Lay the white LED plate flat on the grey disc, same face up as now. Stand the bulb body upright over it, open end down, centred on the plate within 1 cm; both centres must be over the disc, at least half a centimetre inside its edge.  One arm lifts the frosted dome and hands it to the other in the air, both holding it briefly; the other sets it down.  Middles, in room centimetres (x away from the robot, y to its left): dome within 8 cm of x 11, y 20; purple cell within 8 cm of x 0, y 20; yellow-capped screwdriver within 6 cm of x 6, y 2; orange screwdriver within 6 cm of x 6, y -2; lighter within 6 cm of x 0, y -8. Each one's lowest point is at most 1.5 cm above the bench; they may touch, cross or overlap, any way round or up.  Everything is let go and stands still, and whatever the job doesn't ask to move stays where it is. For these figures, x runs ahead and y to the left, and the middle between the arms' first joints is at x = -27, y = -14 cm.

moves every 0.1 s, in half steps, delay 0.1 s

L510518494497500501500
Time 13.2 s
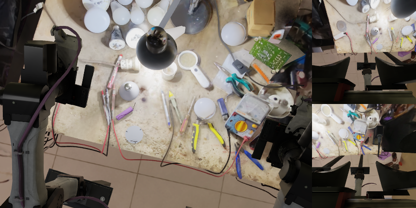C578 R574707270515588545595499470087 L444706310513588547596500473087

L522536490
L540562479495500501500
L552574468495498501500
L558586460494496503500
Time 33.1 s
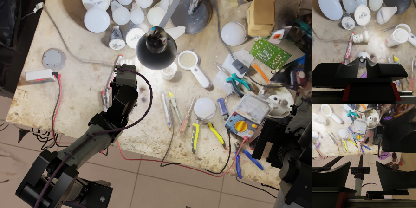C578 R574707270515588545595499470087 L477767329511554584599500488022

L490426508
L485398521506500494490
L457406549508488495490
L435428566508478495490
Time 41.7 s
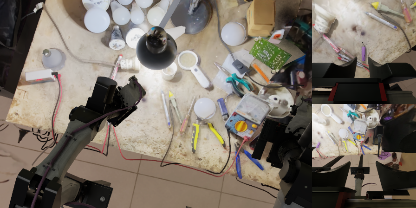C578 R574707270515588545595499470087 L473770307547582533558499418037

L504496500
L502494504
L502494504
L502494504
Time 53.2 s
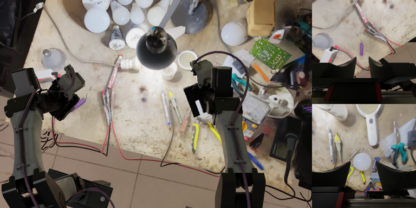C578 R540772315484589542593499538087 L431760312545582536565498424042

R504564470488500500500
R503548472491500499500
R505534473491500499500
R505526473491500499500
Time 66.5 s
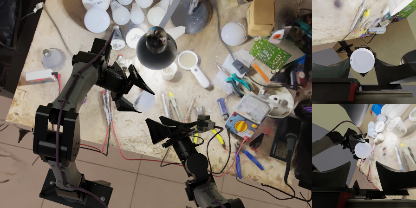C578 R499747297455502590547586521086 L491750311578559479556448565072

R503498502 L419518554568514550490
L417520553566514553490
L418520556566512553490
L417518553565512555490
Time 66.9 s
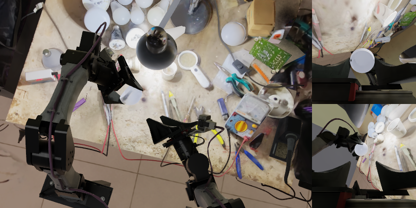C578 R500746297456501590547586522086 L481752317562578497571445543072

L399526557562510555490
L382538558557510557490
L374546560555508560490
L377546555552510561490
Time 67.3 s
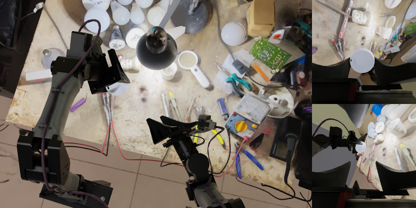C578 R500746297456501590547586522086 L468754327543587525585451522072

L386542547552510561490
L390538544553510559490
L400538536552508561490
L406538530551506560490
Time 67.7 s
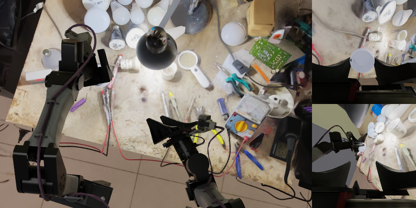C578 R500746297456501590547586522086 L454760336524582552595470505072

L420536522538504553490
L428534516528502547490
L436542514515500534490
L439550513506498525490
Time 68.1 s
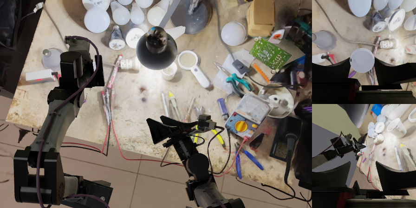C578 R500746297456501590547586522086 L445766341510570570599490496072

L453560509500498516490
L469576501493498512490
L481564493490498508490
L483542493493498508490
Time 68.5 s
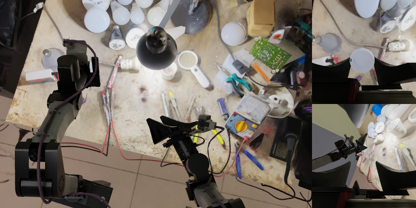C578 R500746297456501590547586522086 L440772343506568573600495496072

L485522498496498507490
L484518500496498507490
L484518500496498507490
L484518500496498507490
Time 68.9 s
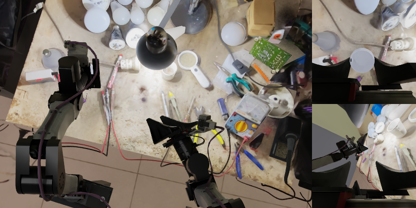C578 R500746297456501590547586522086 L440774342506569572600496495072

L488516500497498505490
L492510502
L495504501
hold
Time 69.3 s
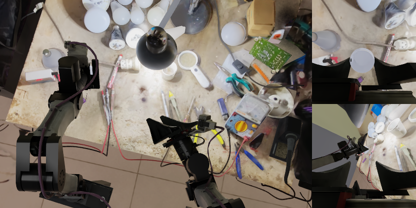C578 R500746297456501590547586522086 L439776342504570571600498496072

hold
hold
hold
L500500500500500500516
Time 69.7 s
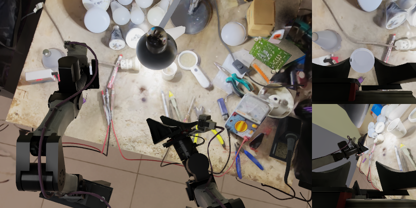C578 R500746297456501590547586522086 L438776342504570571600499496072

L500500500500500500516
L500500500500500500513
hold
hold
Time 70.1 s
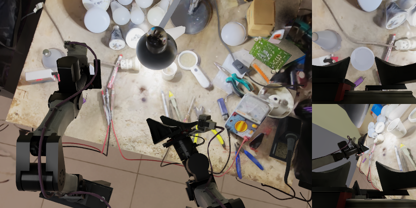C578 R500746297456501590547586522086 L438776342504570571600499496087

hold
R505506508499498490500 L500478500
R510512515496496479500 L500458500
R513518529496492460500 L500418500
R514502539503486448500 L499368513512500500500
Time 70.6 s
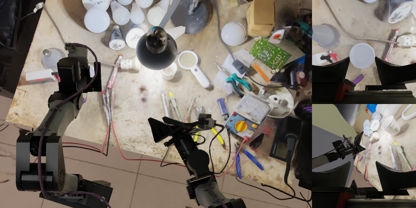C578 R501752298456512589553584515086 L438778338504575566600499496087

R515494546509480438500 L496352519522500499500
R516494547510478432500 L493364512522500499500
R516500547509476429492 L497412505514500499500
R519500551510476427492 L501444510512502500500
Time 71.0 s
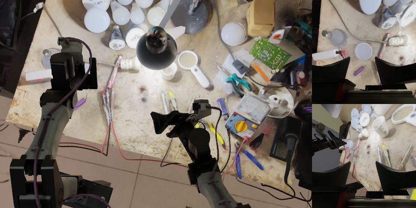C578 R505759304457534584575565513085 L437762337503573568600499497087

R523506555509476426484 L504458514510502499500
R528522556505478424484 L505462512510502499500
R532532556501480424484 L505462512510502499500
R532532556500482426484 L503462511510502499500
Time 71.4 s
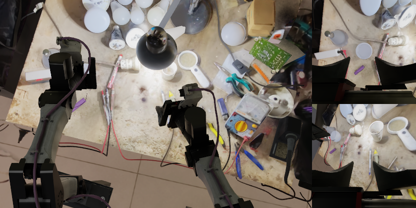C578 R508763311462551577591535522064 L437761337503573569600499497087

R529522550504486438484 L503464511508502498500
R521514540505486447484 L502474508507500500500
R509506524504490465484 L502488504
R503498515505494480489
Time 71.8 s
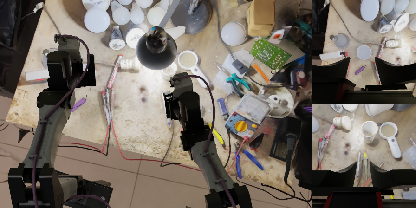C578 R513769317473563573596508528040 L437756339503570572600499497087

R497492510503496490495
R493492508503498495500
R490492506
R490494506
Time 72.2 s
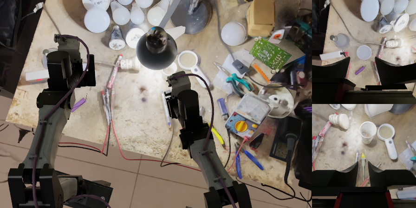C578 R514769318476563573595502530032 L437756339503570572600499497087

R491494504
R496498502
hold
hold
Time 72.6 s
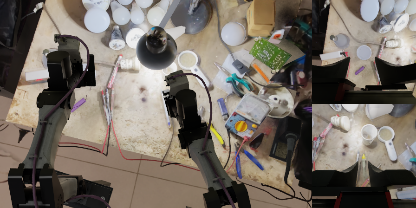C578 R513768319476563574595501530032 L437756339503570572600499497087

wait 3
R500514500
R500528500
R501542498
R502552492
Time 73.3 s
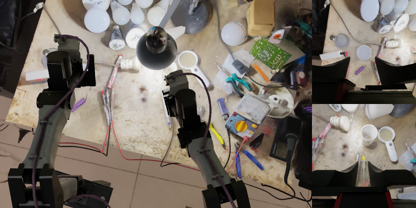C578 R513770320476562575595501530032 L437756339503570572600499497087

R506558482494500499500
R509562477492500498500
R509548477492500498500
R508534479494500499500
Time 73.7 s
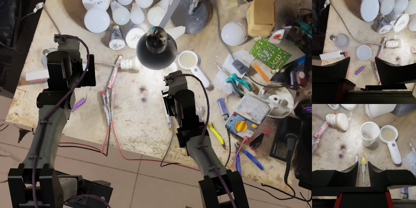C578 R513775321476561575595500530032 L437756339503570572600499497087

R508524479
R508522479
R508522479494500499500
R508522479
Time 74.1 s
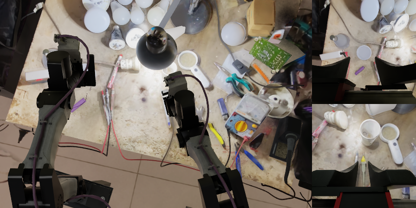C578 R513776321476561575595500530032 L437756339503570572600499497087

R506516485
R505508491
R502502497
hold
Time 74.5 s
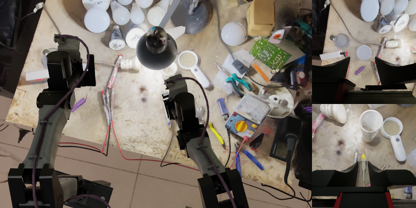C578 R513779319476563574595501531032 L437756339503570572600499497087

hold
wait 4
R500498500500500500492
R500498500500500500492
R500498500500500500484
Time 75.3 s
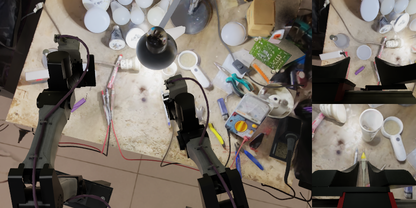C578 R513779318476563574595501531027 L437756339503570572600499497087

R500498500500500500484
R500498500500500500487
R502498501500500500490
R500498500500500500495
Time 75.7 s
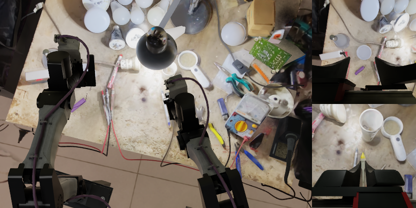C578 R513779318476563574595500531013 L437756339503570572600499497087

R499498502500500500495
R499498502500500500495
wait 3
R499474502
R499450502
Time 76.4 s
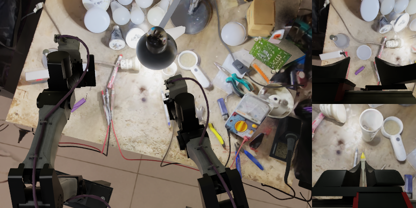C578 R513779318476564573595501531013 L437756339503570572600499497087

R486420501
R469392509510500503490
R422398510516502505490
R381418502518506506490
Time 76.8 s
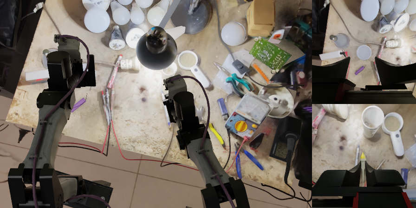C578 R512773315477568569595500531013 L437756339503570572600499497087

R358460504511510504490
R361486515507516504490
R379506544507520504490
R395530552501522503490
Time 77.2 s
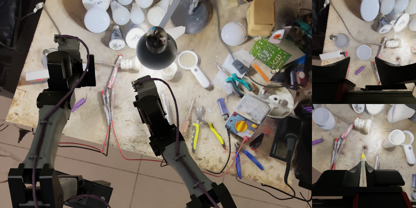C578 R488766314475564572594499534013 L437756339503570572600499497087

R425540549501520503490
R442538543502516504490
R467538529505512503490
R477538523507510504490
